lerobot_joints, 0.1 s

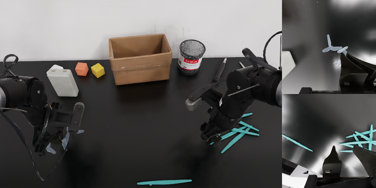R joints 23 100 -61 3 51 -17, 294 -171 59, 2 2 -100, 63 -77 -1, 55. L joints -9 100 -54 1 48 87, 289 264 38, -1 0 -100, -100 5 1, 8. Camera 22 29 593, 61 0 -79, -1 -100 -1
{"right_j1.pos": 23.2, "right_j2.pos": 100.3, "right_j3.pos": -60.6, "right_j4.pos": 3.4, "right_j5.pos": 50.8, "right_j6.pos": -17.4, "right_grip.pos": 55, "left_j1.pos": -9.0, "left_j2.pos": 100.4, "left_j3.pos": -53.8, "left_j4.pos": 0.9, "left_j5.pos": 48.1, "left_j6.pos": 87.1, "left_grip.pos": 8}

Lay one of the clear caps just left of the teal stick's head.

{"right_j1.pos": 19.1, "right_j2.pos": 101.7, "right_j3.pos": -63.5, "right_j4.pos": 3.1, "right_j5.pos": 53.0, "right_j6.pos": -13.7, "right_grip.pos": 56, "left_j1.pos": -10.4, "left_j2.pos": 98.4, "left_j3.pos": -53.4, "left_j4.pos": 1.0, "left_j5.pos": 48.7, "left_j6.pos": 83.8, "left_grip.pos": 0}
